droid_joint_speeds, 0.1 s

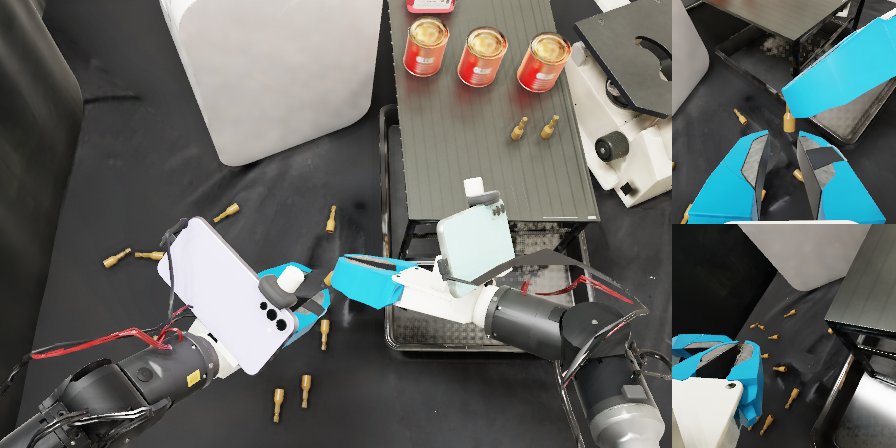R joints 0 70 -37 74 54 78, 295 -41 181, 44 76 -48, 42 -65 -64, 6. L joints -43 61 -43 1 27 138, 272 -1 167, 54 -54 -65, -74 -67 -5, 25. Camera 47 -20 886, 40 -1 -92, 1 -100 2

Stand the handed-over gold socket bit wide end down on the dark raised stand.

[-0.07, -0.10, -0.25, -0.37, -0.19, 0.31, 1.00, -0.06, 0.01, -0.16, 0.08, 0.29, -0.45, 0.82]
